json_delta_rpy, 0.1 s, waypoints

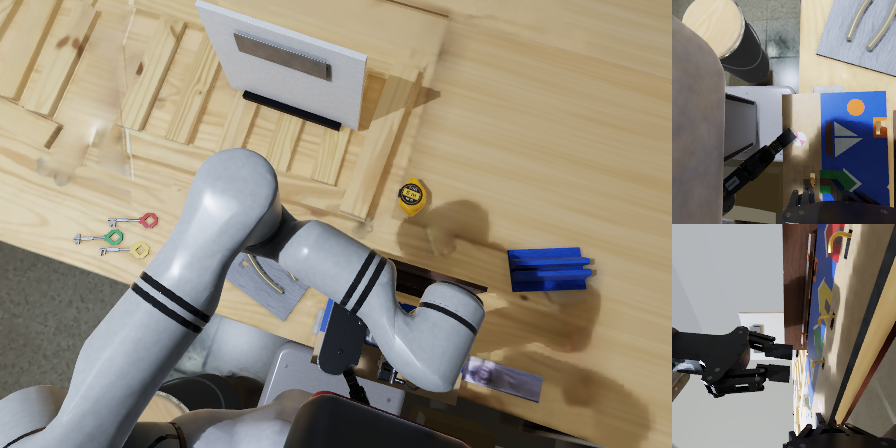R 111 12 27, 74 68 1, 2 -1 -100, 5. L 156 -39 78, -14 0 -99, 99 4 -14, 27. Camera 173 51 794, 21 7 -97, 32 -95 0

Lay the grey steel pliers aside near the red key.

{"right": {"position": {"x": -0.4, "y": -0.2, "z": 8.5}, "rotation": {"roll": -0.5, "pitch": 0.4, "yaw": 0.0}, "grip": 0.00}, "left": {"position": {"x": 18.0, "y": 43.0, "z": 0.5}, "rotation": {"roll": 1.3, "pitch": -0.9, "yaw": -4.0}, "grip": 0.84}}
